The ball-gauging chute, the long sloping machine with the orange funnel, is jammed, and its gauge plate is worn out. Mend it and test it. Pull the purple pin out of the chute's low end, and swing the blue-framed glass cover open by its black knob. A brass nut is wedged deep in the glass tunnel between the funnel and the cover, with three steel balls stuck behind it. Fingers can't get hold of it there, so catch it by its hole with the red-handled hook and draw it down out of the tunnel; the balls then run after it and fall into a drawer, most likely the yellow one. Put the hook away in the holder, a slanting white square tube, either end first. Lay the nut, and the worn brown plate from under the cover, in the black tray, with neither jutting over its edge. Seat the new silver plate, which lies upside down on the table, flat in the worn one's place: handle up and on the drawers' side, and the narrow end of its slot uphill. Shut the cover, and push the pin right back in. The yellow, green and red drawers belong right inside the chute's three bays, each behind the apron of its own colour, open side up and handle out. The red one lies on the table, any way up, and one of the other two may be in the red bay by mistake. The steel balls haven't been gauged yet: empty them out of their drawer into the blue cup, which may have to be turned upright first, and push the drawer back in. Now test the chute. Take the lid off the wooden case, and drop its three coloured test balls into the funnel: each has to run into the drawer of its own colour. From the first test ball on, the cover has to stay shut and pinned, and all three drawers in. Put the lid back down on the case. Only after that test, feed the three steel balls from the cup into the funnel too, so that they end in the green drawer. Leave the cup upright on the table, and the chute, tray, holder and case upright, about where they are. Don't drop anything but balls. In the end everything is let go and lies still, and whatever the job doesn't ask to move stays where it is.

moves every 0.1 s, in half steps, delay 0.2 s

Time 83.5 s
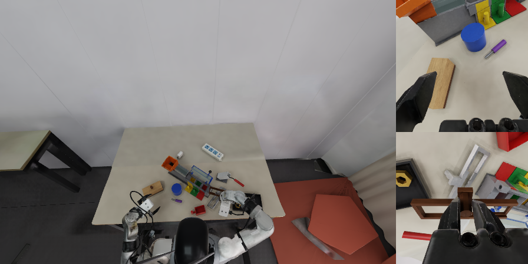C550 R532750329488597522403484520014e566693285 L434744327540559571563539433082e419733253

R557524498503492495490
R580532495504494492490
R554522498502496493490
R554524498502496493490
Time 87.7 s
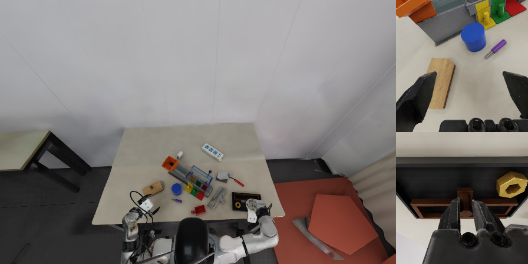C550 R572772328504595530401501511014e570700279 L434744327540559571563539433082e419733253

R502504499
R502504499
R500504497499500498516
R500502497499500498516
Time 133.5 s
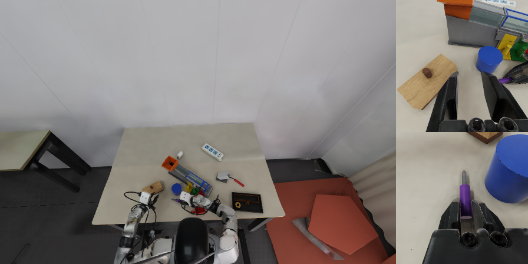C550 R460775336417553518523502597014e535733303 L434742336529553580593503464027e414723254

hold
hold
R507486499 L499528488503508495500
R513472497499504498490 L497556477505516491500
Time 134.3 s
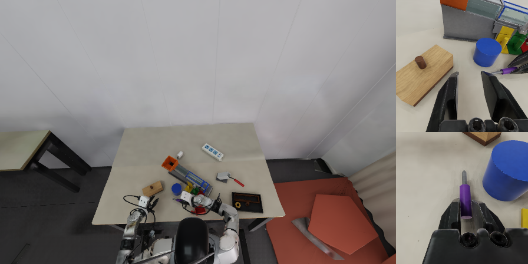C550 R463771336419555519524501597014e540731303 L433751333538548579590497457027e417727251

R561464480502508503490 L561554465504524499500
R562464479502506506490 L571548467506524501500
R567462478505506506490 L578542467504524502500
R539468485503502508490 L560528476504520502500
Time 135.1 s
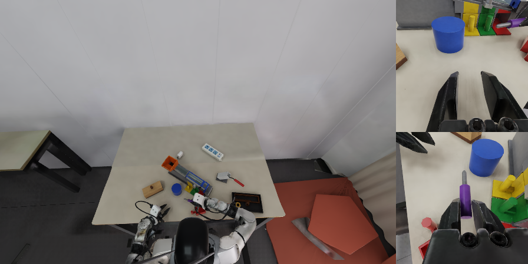C550 R485761331420553530533496594014e560723293 L452766324556544570578500438027e422735248

R569466481507502509490 L583516470503534500500
R569468484506502511490e539468434 L580512473503534500500
R574474490505506509490e530468438 L573508473502536499500
R577478498504508505490 L567502475500536497500
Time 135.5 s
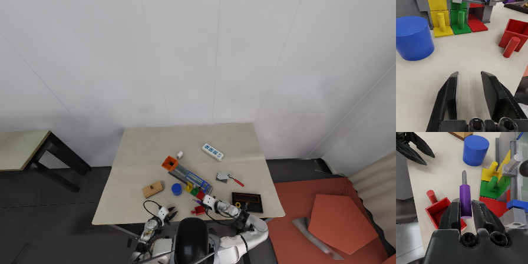C550 R499756327419549532535496594014e568717283 L465769320567543560566502425027e423738250

R576482506502510503490 L558500477500536497500
R566498517498514501490 L547500479499532498500
R556508522496516501490 L538500480499530498500
R547514524492518499490 L530498484499526498500
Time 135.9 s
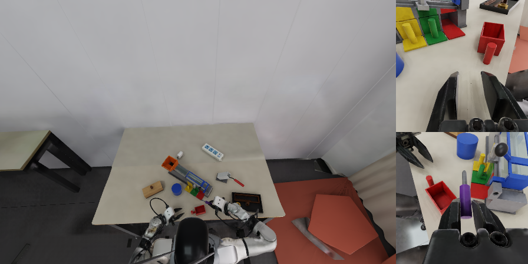C550 R511754327420548536539496592014e572712275 L474768317578541547550503414027e423739254

R543516522492516499490 L526498487499522498500
R536514517493514498490 L521498488499518498500
R531516517493512498490 L517498489499514498500
R523514513493510498490 L514498489499512498500
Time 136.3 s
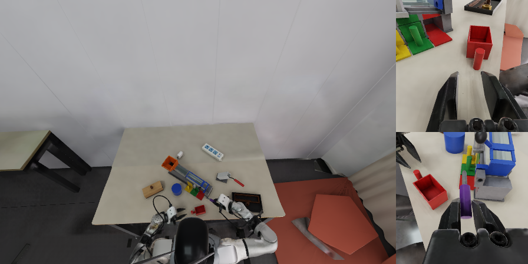C550 R517756331423549540546498589014e572711275 L478767316584540537540503408027e423740258

R521516514492512496490 L514498492499512498500
R518514514495510497490 L514496492499512498500
R518514514495510497490 L514496492500512497500
R517514512495510497490 L513496490499512498500
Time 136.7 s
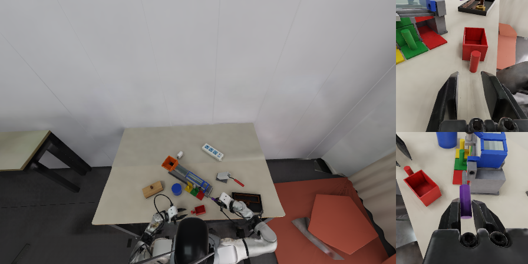C550 R519758333425551542549501587014e572712275 L479767315585540533535503406027e423741260

R515510509495508497490 L511496494500508497500
R511506504496506498490 L509498493499506498500
R510504503 L508498494
R510504503 L508498494
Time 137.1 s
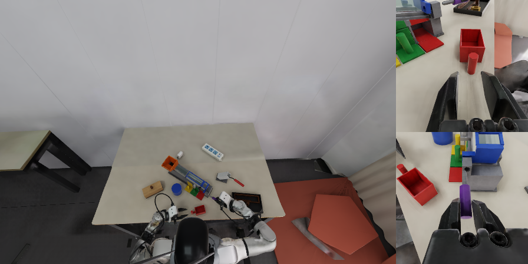C550 R520760334426553542551502586014e572713276 L479767315587540530531503405027e423741261

R510504503 L508496494
R508502501 L506498495
R506502501 L505498496
R504502499
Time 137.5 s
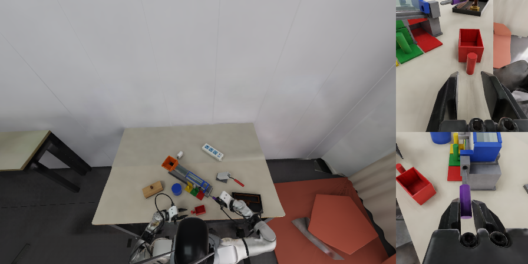C550 R520760334427553543552502586014e572713276 L480767314587540529530502405027e423741261

hold
hold
hold
hold
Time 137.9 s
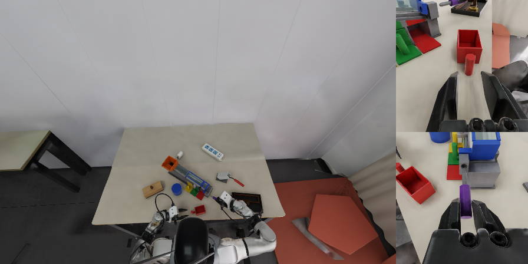C550 R521760334427554543552502585014e572713276 L480767314587540528530502405027e423741261

R495498504
R491498505502500503490
R488498507
R488498507
R488500507
R488500507
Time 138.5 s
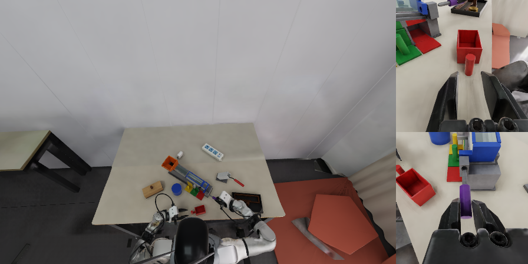C550 R520760335427552543552502585014e571714276 L480767314587540528530502405027e423741261

R486500508
R485500510
R486500508
R485498510
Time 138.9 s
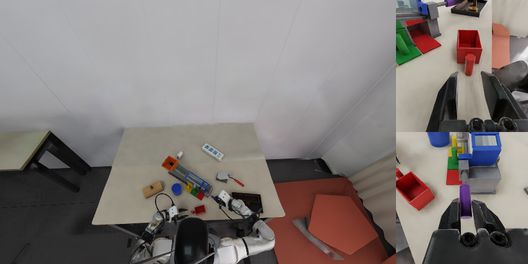C550 R518760336427552544552503585014e571715278 L480767314587540528530502405027e423741261

R485498510
R486498508
R486498508
R485498510
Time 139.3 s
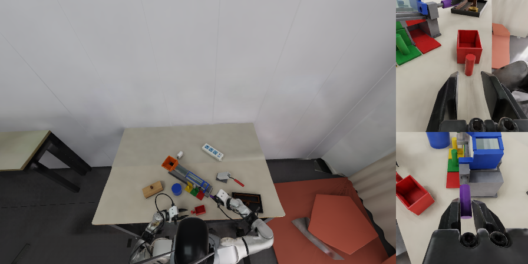C550 R516760337427552543553503585014e570716279 L480767314587540528530502405027e423741261

R486498508
R486498508
R485498510
R488498507
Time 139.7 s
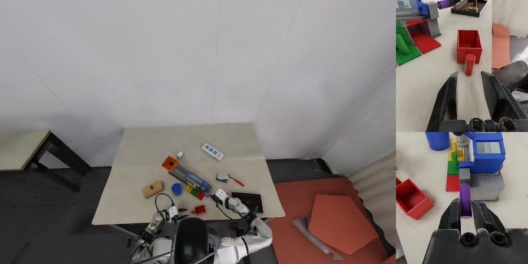C550 R514760338427552544553503585014e570717280 L480767314587540528530502405027e423741261

R494498505
R497498502
R497498502
R496498501
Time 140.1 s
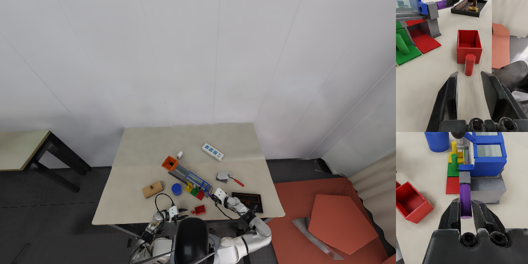C550 R513760339427552544553503585014e569717281 L480767314587540528530502405027e423741261

R496498501
R497498502
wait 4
R498498501500500500516
R500498500500500500516
R500500500500500500513
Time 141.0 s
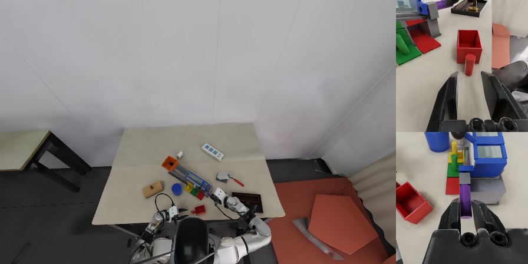C550 R513760339427552543552502585015e569718282 L480767314587540528530502405027e423741261

hold
hold
hold
hold
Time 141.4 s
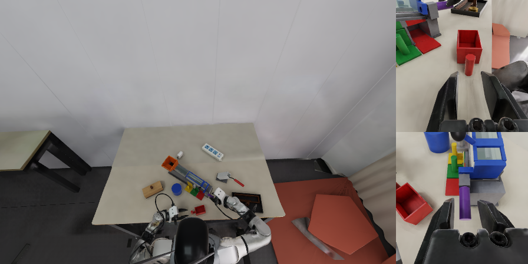C550 R512760339427552543552502585028e569717282 L480767314587540528530502405027e423741262

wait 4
L515506503
L526510507
L531514507
L518514504
L514514502
L512512503
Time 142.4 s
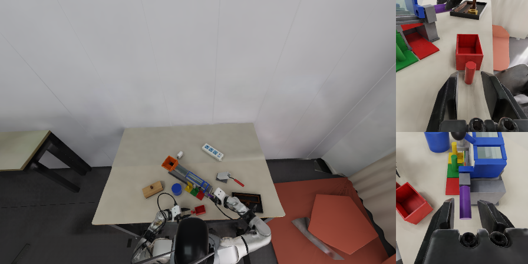C550 R512760339427552543552502585028e569718282 L485768315588539527529502404027e425743263

L515512503
L512512503500502503500
L511512501
L510510503
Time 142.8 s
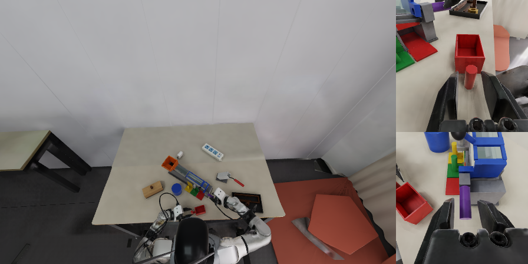C550 R512760339427552543552502585028e569718282 L487769316588539527529502404027e426744264

L511510501
L507508502
L503508500
L500506500
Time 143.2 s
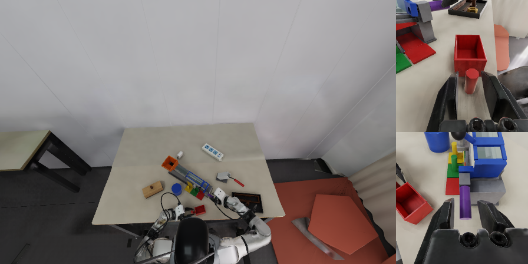C550 R512760339427552543552502585028e569718282 L489770316588539527528502404027e427745265

hold
L500502500500500500473
L500502500500500500473
L500502500500500500485
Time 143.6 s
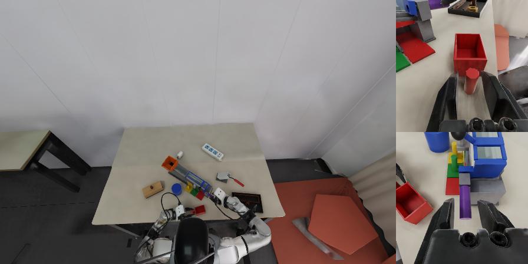C550 R512760339427552543552502585028e569718282 L489770316588539527528502404015e427745265

L500502500500500500488
L500502500500500500488
L500502500500500500488
hold
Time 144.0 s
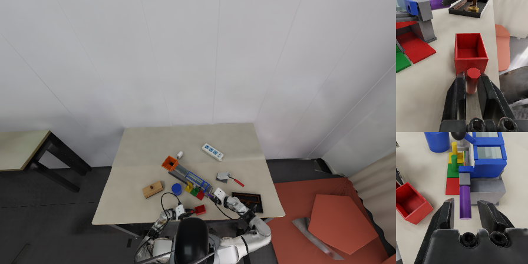C550 R512760339427552543552502585028e569718282 L489770316588539527529502404013e427745265

hold
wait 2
R515488490 L500482500498498501490
R529476482 L500464500498496501490
R546458481501510502500 L500452503497484500490
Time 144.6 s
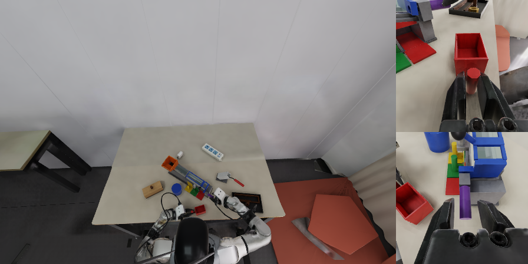C550 R514760339427553544553502585028e570716280 L489770316588539527529502404013e427745265

R551444488502518506500 L502448509496472495490
R559442497505530506500 L501458512494464499490
R561442506507536509500 L501466514494460502490
R542458508506528508500 L502478509497470502490
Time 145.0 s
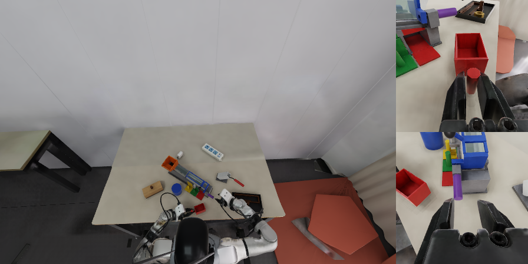C550 R524753336432553551561501579028e572708274 L489764317583542537542499409013e426744263

R547462511507532509500 L503484513499470506490
R554468511506536508500 L500490520500468510490
R549476507505530506500 L502490516501474507490
R542482508505526506500 L503502520504478505490
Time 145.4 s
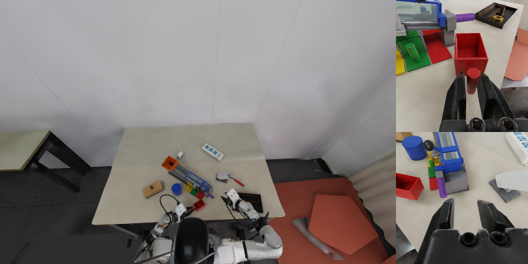C550 R534747337443550565575501566028e572700269 L489762320571546553560499420013e427745260

R543492507504526505500 L503512526504480502490
R549494505502528503500 L503514530507480502490
R541496503502524503500 L501514527507484502490
R532500502501518502500 L502510522506490498490
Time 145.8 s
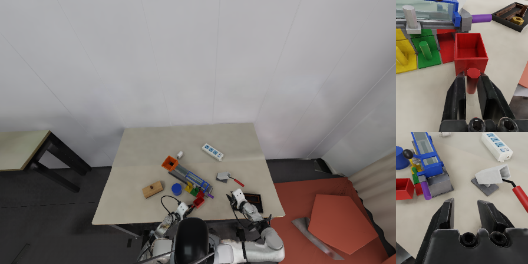C550 R542744339451546574584501554028e571695267 L489764325562547562570501429013e430747261

R524502501500514503500 L502506519506494495490
R523504500498512501500 L502504516506494495490
R522504498498510501500 L504502515506496495490
R522504498499510498500 L504502515506496495490
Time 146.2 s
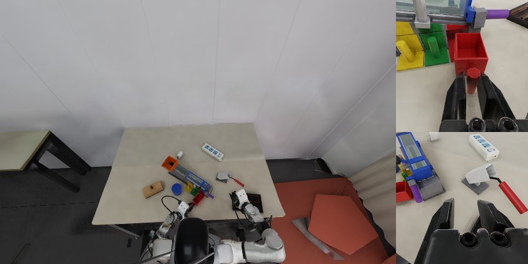C550 R545744339456544579588502547028e571694266 L489766328559546566574502433013e433749261

R520504500499510498500 L504504515506496495490
R520506500499510498500 L504500512506498495490
R514506499498506501500 L503496508505500496490
R512506499 L502494503
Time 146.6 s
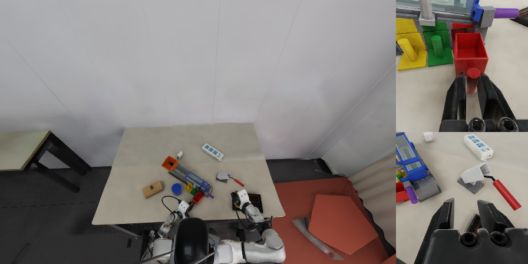C550 R547743339460544580590502544028e571693266 L489768331558544569576502435013e434750261

R509504498 L504492502
R509506498 L506492501
R509506498 L504492499
R509506498 L504494499
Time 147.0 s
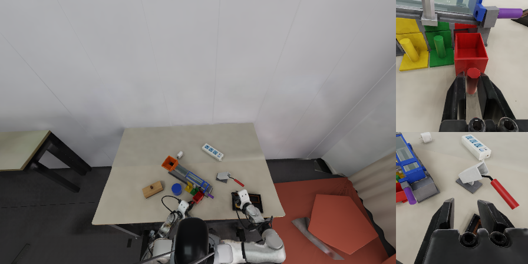C550 R548744340460543581590503543028e571693266 L489768331558543570576502435013e434750261

R509504498 L504494499
R504502499 L503494500
L502496499
hold
hold
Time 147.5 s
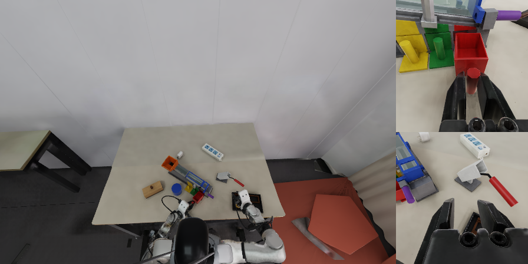C550 R549744339461544581591503542028e571693266 L489767331558542570576502435013e434750261

hold
hold
L501500504502504503490
L503500510504506505490
L504502512504504505490
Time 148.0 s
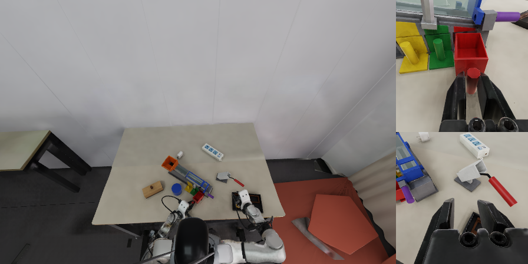C550 R549744339461544581591503542028e571693266 L489767331558542570576503435013e434750261

L502508509
L502510506
L502510506
L502506509
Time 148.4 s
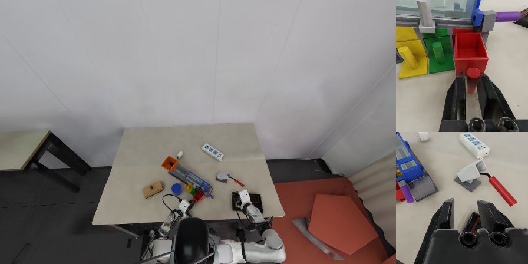C550 R549744339461544581591503542028e571693266 L490768333559542569574505433013e435750263

L500502510
L496500511
L491500512
L490500510
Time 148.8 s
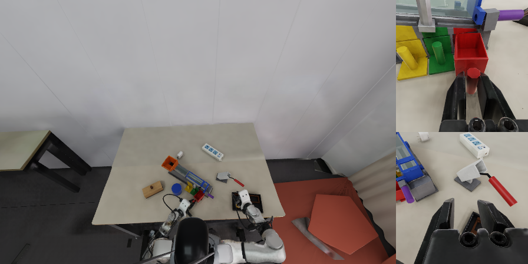C550 R549744339461544581591503542028e571693266 L490768334559542569574505433013e435750264

L493500511
L502500509500492500490
L507500509502486499490
L508502507500488500490
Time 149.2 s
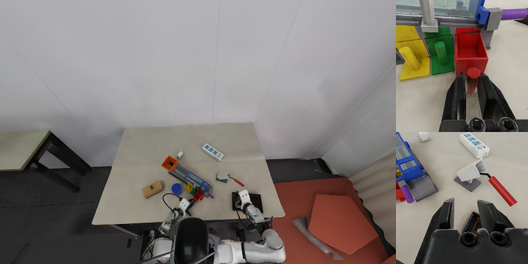C550 R549744339461544581591503542028e571693266 L490768335559541569574505433013e435751264

L508502504500488500490
L511502504502488499490
L512502506503486500490
L514502504503486500490
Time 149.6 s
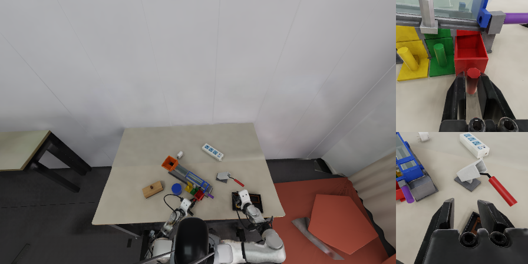C550 R549744339461544581591503542028e571693266 L492768336554541574580504439013e438752264

L515502506503488500490
L513502507502488499490
L515502509501492502490
L512502509501494502490
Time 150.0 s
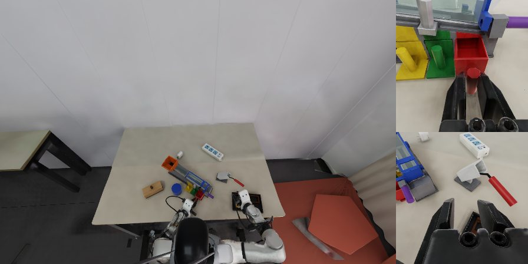C550 R549744339461544581591503542028e571693266 L494769337548539578584505446013e442753263

L510502510
L511502511
L510502513
L511502511
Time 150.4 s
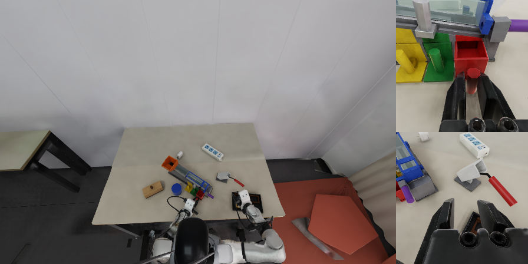C550 R549744339461544581591503542028e571693266 L496769338546539580585506448013e444754264

L510502513
L510502513
L510502513
L511502514
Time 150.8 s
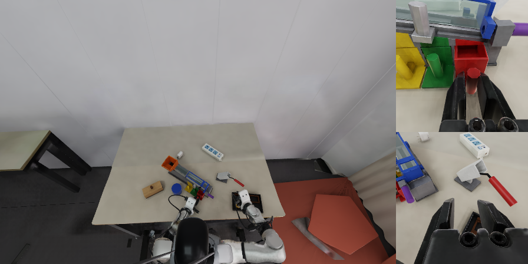C550 R549744339461544581591503542028e571693266 L497769341546539580585506448013e445755267

L510502513
L510502513
L510502513
L510502513
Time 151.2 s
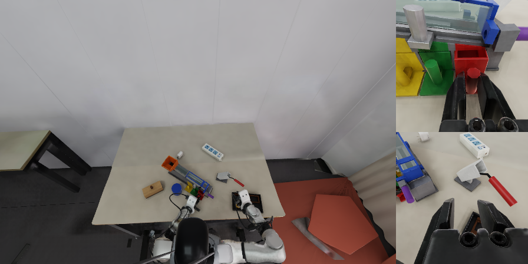C550 R549744339461544581591503542028e571693266 L498769343546539580585506448013e447755269

L510500513
L511500514
L510500513
L507502509
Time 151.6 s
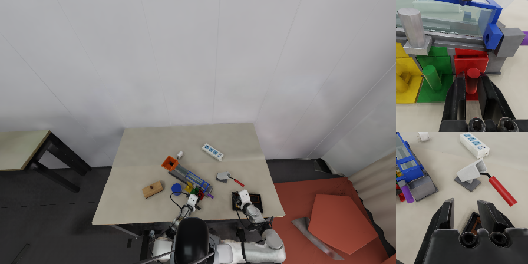C550 R549744339461544581591503542028e571693266 L500769345546539580585506448013e448755271

L504502505
hold
hold
L500500500
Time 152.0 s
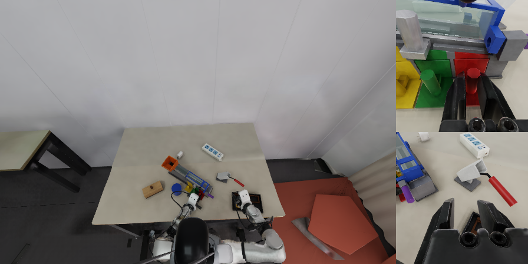C550 R549744339461544581591503542028e571693266 L500769346546539580585506448013e449755272

hold
hold
hold
L500500500500500500514
L500500500500500500514
L500500500500500500512
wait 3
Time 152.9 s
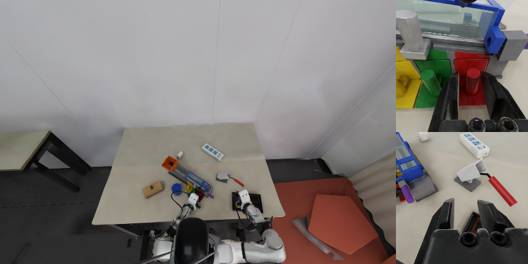C550 R549744339461544581591503542028e571693266 L500769346546539580585506448026e448755272

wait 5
L497496492
L490494485
L487490480
L487490480
L490490485
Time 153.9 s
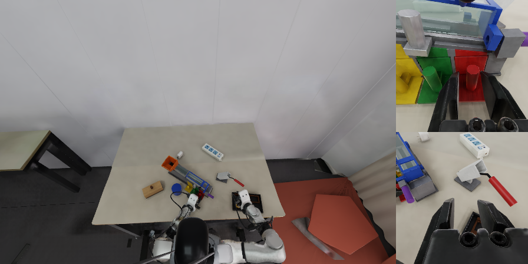C550 R549744339461544581591503542028e571693266 L499768343545539580585506448026e447755270

L492492486
L494494489
L493494491
L489494493
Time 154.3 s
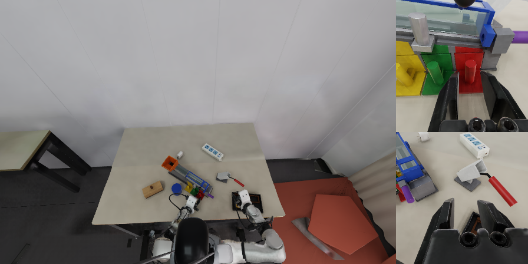C550 R549744339461544581591503542028e571693266 L498767341546539580585506448026e446755268

L486494496498502501500
L483492498
L481490502497504500500
L480486503497506500500
